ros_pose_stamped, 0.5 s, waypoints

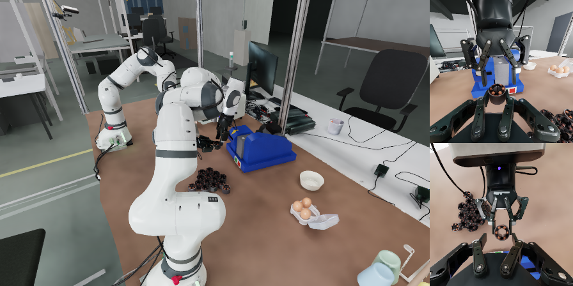R 444 -32 162, -26 5 -96, 30 95 -3, 68. L 430 -22 133, 91 -30 -29, -32 -95 -1, 44. Camera -126 -927 853, 43 71 -55, 86 -52 0
right_pose: {position: {x: 0.4438, y: -0.0325, z: 0.1617}, orientation: {x: -0.153, y: -0.979, z: -0.006, w: 0.136}}
right_gripper: {position: 0.0682}
left_pose: {position: {x: 0.4303, y: -0.0216, z: 0.1330}, orientation: {x: 0.793, y: -0.133, z: 0.587, w: 0.093}}
left_gripper: {position: 0.0436}

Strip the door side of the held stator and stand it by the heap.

right_pose: {position: {x: 0.4395, y: -0.0276, z: 0.1563}, orientation: {x: -0.159, y: -0.976, z: -0.024, w: 0.147}}
right_gripper: {position: 0.0683}
left_pose: {position: {x: 0.4303, y: -0.0216, z: 0.1330}, orientation: {x: 0.794, y: -0.132, z: 0.586, w: 0.093}}
left_gripper: {position: 0.0033}
